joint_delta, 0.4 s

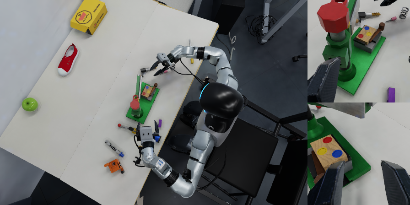R joints -48 -60 41 14 60 9 43, 359 -104 108, 44 84 -33, 86 -49 -10, 34. L joints 17 84 45 -24 -73 36 -47, 244 170 222, 48 -77 -43, -84 -54 5, 66. Camera 156 274 1159, 11 -21 -97, -88 -47 0

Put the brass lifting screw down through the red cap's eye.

R471488537512469605401501 L504500504500500504501501
